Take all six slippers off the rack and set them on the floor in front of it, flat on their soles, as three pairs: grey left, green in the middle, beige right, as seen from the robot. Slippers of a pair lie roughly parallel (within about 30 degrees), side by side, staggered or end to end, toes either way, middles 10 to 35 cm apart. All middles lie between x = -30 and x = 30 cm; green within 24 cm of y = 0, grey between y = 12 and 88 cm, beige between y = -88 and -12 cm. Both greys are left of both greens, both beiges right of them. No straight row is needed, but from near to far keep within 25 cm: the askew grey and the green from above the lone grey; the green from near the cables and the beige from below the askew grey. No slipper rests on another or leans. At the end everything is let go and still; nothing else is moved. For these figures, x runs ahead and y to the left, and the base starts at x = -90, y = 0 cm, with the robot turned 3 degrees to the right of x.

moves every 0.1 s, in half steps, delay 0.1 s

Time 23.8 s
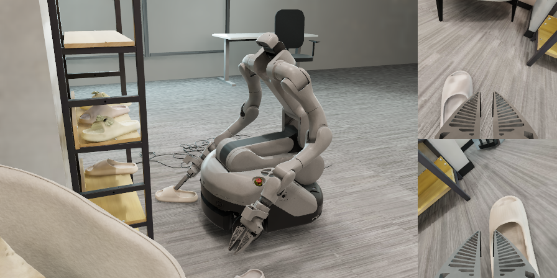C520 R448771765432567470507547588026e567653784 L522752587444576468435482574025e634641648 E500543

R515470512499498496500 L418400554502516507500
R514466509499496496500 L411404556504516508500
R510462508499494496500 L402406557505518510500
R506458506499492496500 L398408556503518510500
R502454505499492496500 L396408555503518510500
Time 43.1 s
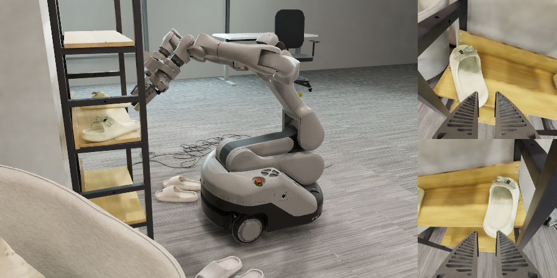C520 R402605707443572461459517590039e485575805 L418600624431571483455477586036e555537604 E500543

R418428457497524509500 L436476465494484504500
R425452461499522508500 L448486472497488503500e463474546
R431456466499520508500 L460494475497490501500e470474545
R445472475500516506500 L467482486499492504500
R459476477501512504500 L472484490499492504500
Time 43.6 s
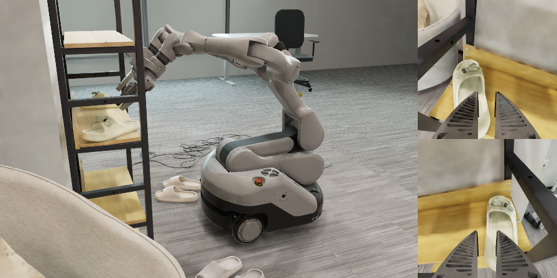C520 R385598699434570473475514596039e479562792 L405597616433569472446480582036e544532614 E500543

R479482488499506504500e498476480 L485494495
R492484493e503484497 L494500498e497488514
R498482495 Le501488509
R499488497 L495486502
R499492497 L497490503
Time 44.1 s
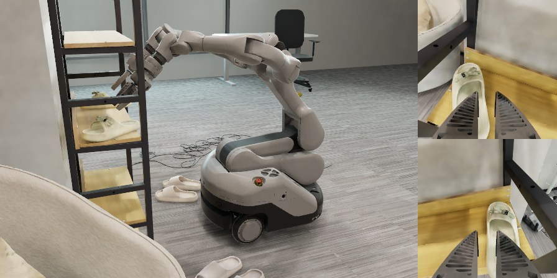C520 R381596698432569476478513597039e479558788 L403597614434568469444481580036e542530618 E500543

R499492497 L497494503
R498494499 L499496504
R500496500
hold
hold
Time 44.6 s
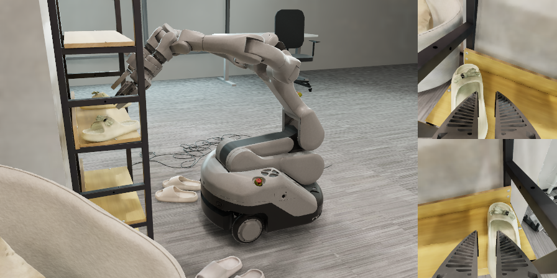C520 R381595697432568475478514597039e479558787 L403596615433568470444480580036e542530618 E500543

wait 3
R489518494 L493518489
R479536488 L488538481500502500500
R464554488 L478554471
R458560486e494504475 L471560469
R458560486e495500473 L470560471e470520519
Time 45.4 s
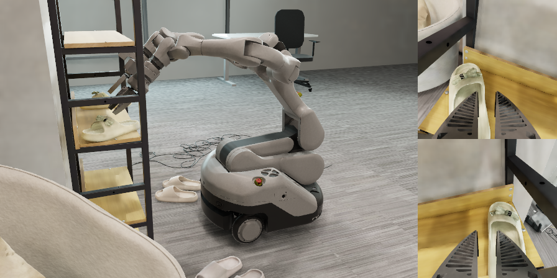C520 R376603695432569475478514597039e478561785 L399602611432568471444479580036e540533618 E500543

R460536482 L471558475e469520521
R469524487 L477536486
R481528493 L484530490
R491516497503500499461 L494518494498502499464
R496508499503500499461 L501510498498502499464
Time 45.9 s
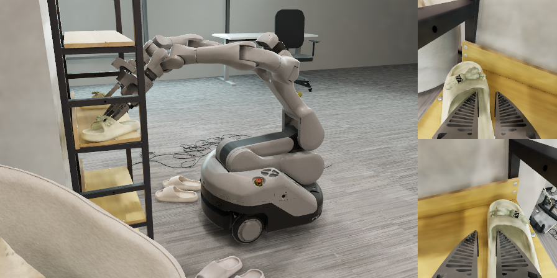C520 R369611693431568475479514597029e477562780 L393612607432568471444479580026e534537621 E500543

R503506499500500500480 L503506499499500497483
R504506499500500500495 L503504499499500497494
R502506501 L503506499499500497495
R501504503 L504506501500500500495
L504506501
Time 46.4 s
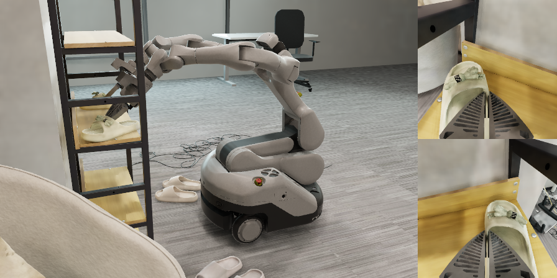C520 R368611692431568475479514597004e477562780 L393612606432568471444479580005e534537622 E500543

R508494503 L508496503
R512484502 L513486506
R532470500e508468520 L528472518
R547456499e513458530 L537460528
R552450501 L541458533e538464488
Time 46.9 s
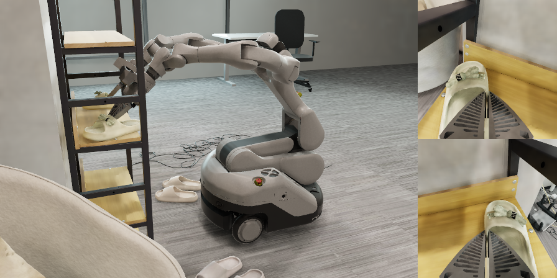C520 R373610693432569476479513597004e477560782 L397610609433568470444480581004e537535620 E500543

R550452502 L543460530e537464490
R531472502 L526470517
R509480499e506484508 L507480505
R498488499e504486501 L501492498
R498484495 L501494498
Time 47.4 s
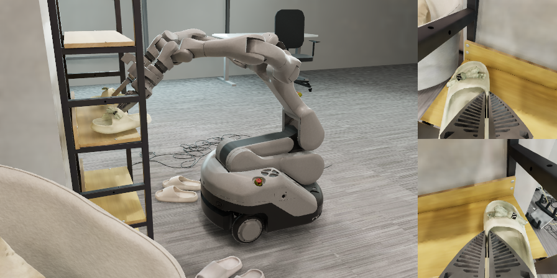C520 R381605694432569476479513597003e479555787 L403605614433568471445480581003e543530617 E500543

R500486494 L501496498
R499490497 L501496498
R499492497 L501496498
R501496498
hold
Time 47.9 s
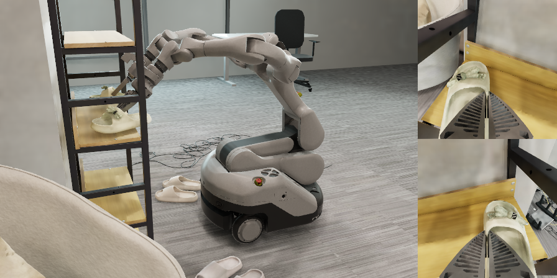C520 R381603693431569475479514597003e480554787 L403605614432568471444480581003e543530617 E500543

hold
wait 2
R516496503501498498497 L512494508501502498497
R530492506503496499497 L526490517501504498497
R554486515504492499497 L546484531501510496497
R574484517504490499497e528468552 L560478540504512495497
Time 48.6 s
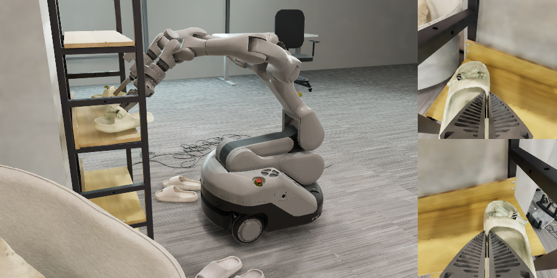C520 R385603694432569474477514596003e481553790 L407604616433569472446480581003e546529616 E500543

R597482525503486499497e538466566 L586470551504516495497
R609468523502484501497 L606466562502518494497e585470468
R617478528503484499497 L619474565503520492497e594476467
R626496533503484497497 L624480564503524492497
R626526533504482495497 L626508558501526490497
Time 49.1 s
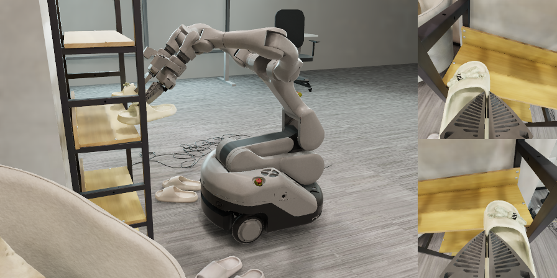C520 R411600699438571468466512593003e489549805 L431600630435574484457481588003e563525608 E500543

R625548531503482492497 L624534551502526488497
R602586523505484487497e534528548 L604574542503524486497
R581610516505488485497e522528533 L581602534505522485497
R550618502505490487497 L550626528505518485497e500530483
R534628495505492487497 L531640521505516485497e474528489
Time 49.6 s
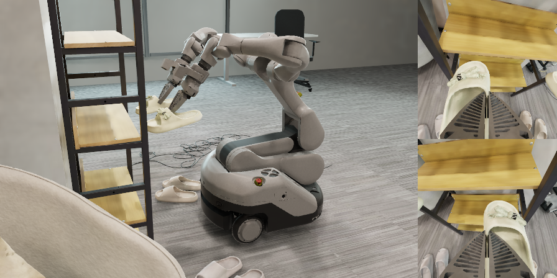C520 R437619704450578463455513588003e496556817 L456616641442581499473482594003e577531600 E500543

R521644495505494485497 L515638518505514485497
R516648491505496485497 L509646516505512485497
R508650490506498483497 L504652512503510484497
R506652489506498483498 L502652513503508486497
R503652491505498485497 L497650514502506488497e428564500
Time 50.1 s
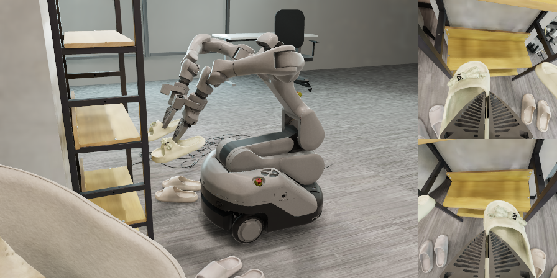C520 R440653702461585464453516587003e491565813 L458650644452587508480481596003e566539599 E500543

R505652491505498487498 L499652515505506487497e430576501
R508652490505500487498 L505658517505504487497
R510654491505500487498e475578457 L507658517504504489497
R511654493504498489498e483588458 L505654523503504491497
R520660498505498487497 L507654522503502491497
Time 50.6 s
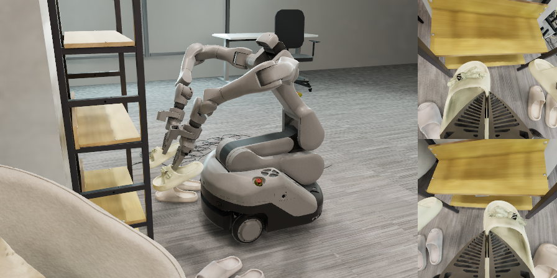C520 R440688698470589465455519587003e484578803 L457685647460591512482479596003e549556601 E500543

R522658497505500487497 L510654525503502492497e450604521
R518652491503500491498 L512652525502502494497e461612522
R523654495503500492498e509598456 L522660527503500492497
R524654498503500492498e519606458 L522656527503500492497
R532656505503500491498 L517650529
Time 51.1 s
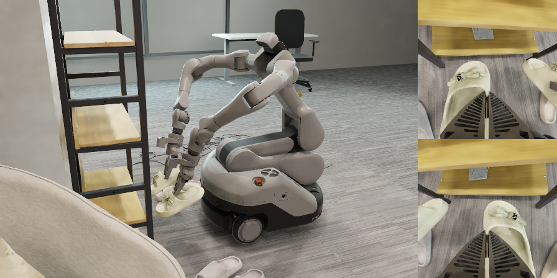C520 R441723696477591467457521588003e483598792 L458721651464592514481479596003e537578608 E500543

R536652506503498491497 L518652527e482616551
R532636500503498492498 L523646525501502496497e492616552
R528628503e542588451 L532642524502500494497
R528614503e549584458 L535628523
R537610511 L522608522
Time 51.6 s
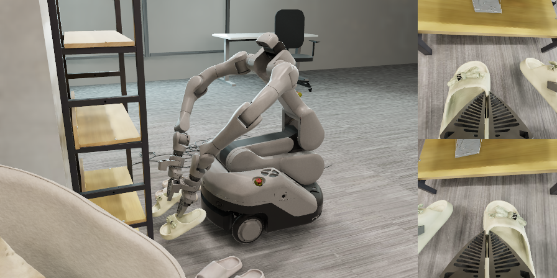C520 R444755696480592467458522588003e490618781 L460755655466593514480478595003e532602621 E500543

R537592509 L521590520
R537576504 L525578519
R539564505 L529562521e516554539
R539556505 L533554522e519546530
R536554506 L538556519
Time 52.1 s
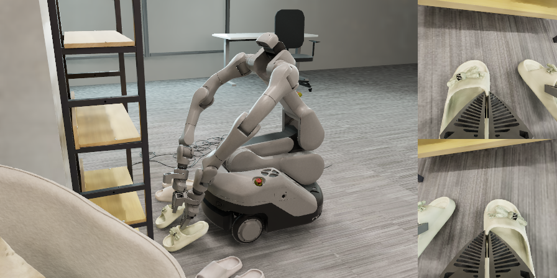C520 R451773697482593467458523588003e499631772 L464773658466593514480478596003e532617634 E500543

R532554505 L533556520
R526542505 L523540514
R521530505 L519528511
R517522506 L516522508
R517520506 L514520507
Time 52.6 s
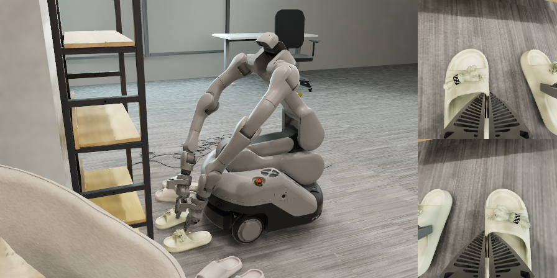C520 R454781696481593467458523588003e506637767 L467781661465593514480478595004e534624641 E500543

R516514508501498496524 L515514505501502496523
R516508510501498496524 L516508503501502496523
R512506508503498499519 L512504502499500497518
R509506505 L507502505
R503504503
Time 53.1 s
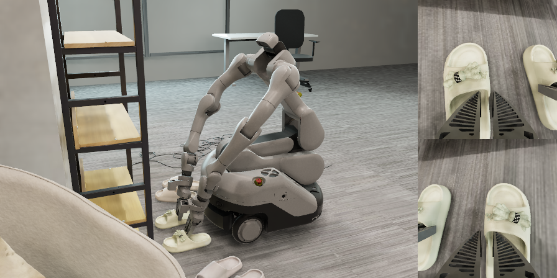C520 R456783697483593467458523588025e508638766 L470783661467593514480478595026e535626644 E500543

R501502503
R503502503
R503502503
hold
hold
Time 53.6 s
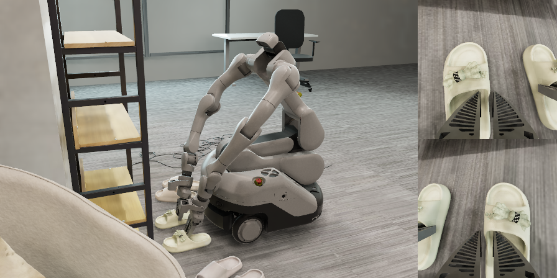C520 R456783697482593468458523588026e507638767 L470783662467593514480478595026e535625642 E500543

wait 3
R501488503 L503488497
R504474506 L508474496
R497458509 L508460488
R491450514 L507454486
R490442518 L507444479
R489434519 L510438476
